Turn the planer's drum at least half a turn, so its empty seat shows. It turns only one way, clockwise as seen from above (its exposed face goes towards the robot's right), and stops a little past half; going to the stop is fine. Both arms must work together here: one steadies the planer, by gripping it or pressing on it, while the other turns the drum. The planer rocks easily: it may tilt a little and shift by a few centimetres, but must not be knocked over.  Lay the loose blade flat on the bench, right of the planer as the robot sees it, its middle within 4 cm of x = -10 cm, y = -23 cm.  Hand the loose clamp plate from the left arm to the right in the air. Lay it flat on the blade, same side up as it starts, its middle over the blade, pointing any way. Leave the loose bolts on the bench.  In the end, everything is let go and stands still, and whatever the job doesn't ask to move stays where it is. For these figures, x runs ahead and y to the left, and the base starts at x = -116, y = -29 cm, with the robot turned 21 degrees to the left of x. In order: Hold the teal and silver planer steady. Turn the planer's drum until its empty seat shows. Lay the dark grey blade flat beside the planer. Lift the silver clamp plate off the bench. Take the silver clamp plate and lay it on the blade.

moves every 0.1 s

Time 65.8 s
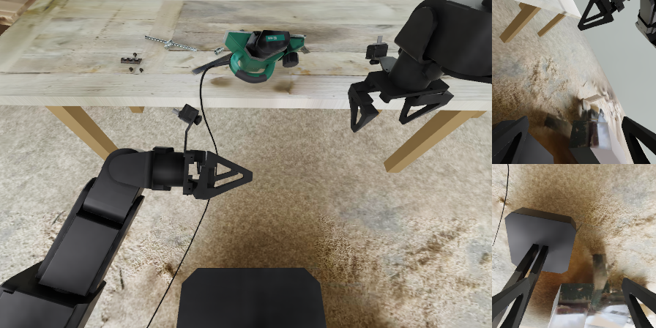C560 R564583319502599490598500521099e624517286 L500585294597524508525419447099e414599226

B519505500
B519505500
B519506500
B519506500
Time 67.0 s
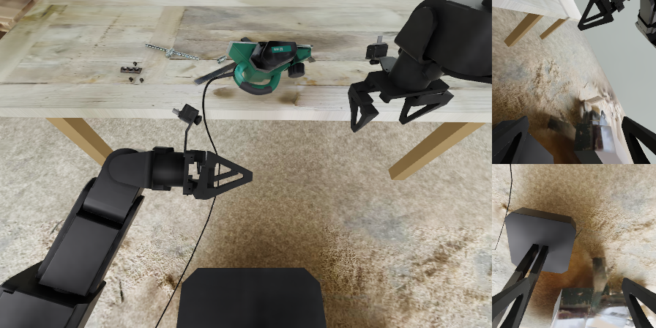C559 R564584320502599490598500519099e623518286 L499586296597524506524419446099e412600230

B519506500
B519505500
B519505500
B519505500
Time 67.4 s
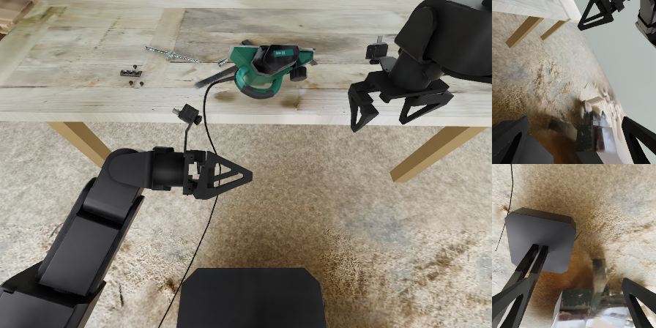C561 R568584319502599490598500519099e627517283 L502586294597524506523419446099e415599229

B519506500
B520506500
B520506500
B520506500
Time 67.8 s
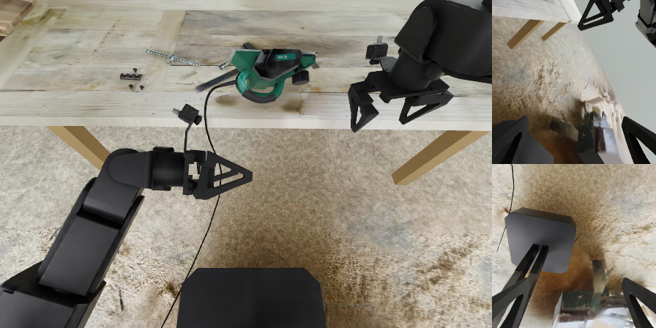C560 R566584319502599490598500519099e625517285 L501585295597524506524419446099e414599229

B519506500
B519506500
B519506500
B519506500
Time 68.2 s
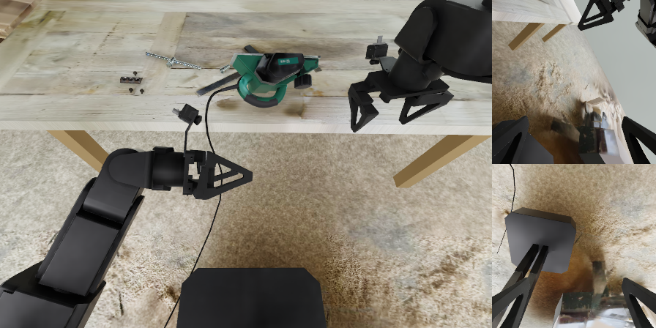C560 R565583321502599490598500520099e625516286 L501585296597524507524419446099e414598230

B519506500
B519506500
B519506500
B520505500
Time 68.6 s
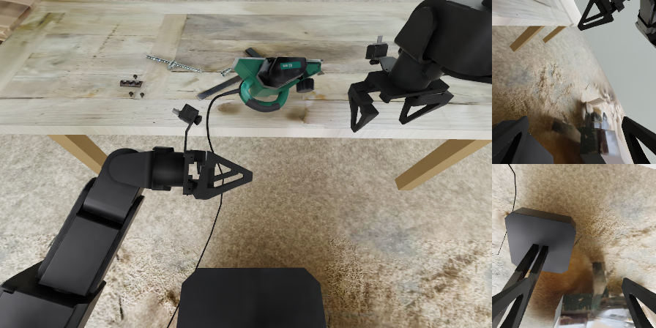C561 R561584321502599490598500522099e621518288 L497586295597524509525419447099e412600227

B520505500
B520505500
B519506500
B519506500
